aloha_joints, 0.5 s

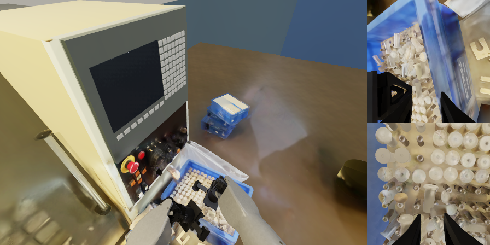R joints -15 -4 23 66 49 -40 59, 579 -39 164, 15 23 -96, 88 -48 2, 25. L joints 6 22 -35 -90 -58 -23 53, 479 9 228, 18 -55 -81, -58 61 -54, 32. Torso joints -45. Base. Camera 155 61 1049, 76 1 -65, -1 -100 -3
[0.108, 0.389, -0.605, -1.568, -1.020, -0.410, 0.928, 0.35, -0.263, -0.067, 0.398, 1.151, 0.855, -0.698, 1.021, 0.28, -0.045, 0.000, 0.000, 0.000]

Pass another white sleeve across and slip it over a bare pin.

[0.108, 0.389, -0.605, -1.568, -1.020, -0.410, 0.928, 0.36, -0.247, -0.017, 0.349, 1.113, 0.842, -0.756, 0.943, 0.27, -0.045, 0.000, 0.000, 0.000]
